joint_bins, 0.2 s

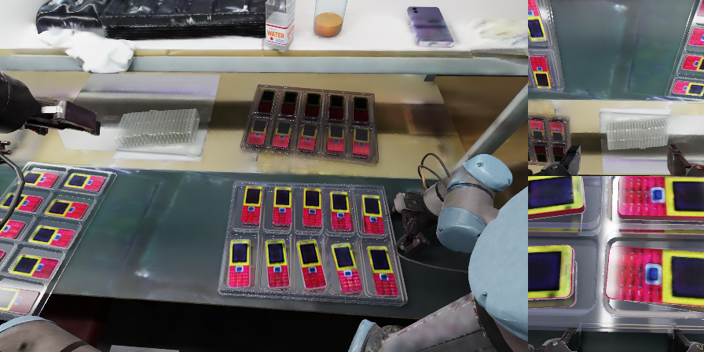R joints 60 -84 137 -136 -77 60, 395 -309 8, 0 26 -97, 100 0 0, 88. L joints 71 -126 113 -103 -81 -16, 379 363 415, 48 1 -88, 0 100 0, 88. Camera 65 -3 754, 56 7 -83, 7 -100 -4

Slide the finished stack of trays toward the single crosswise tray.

136 127 129 125 128 135 255 128 128 128 128 128 128 255
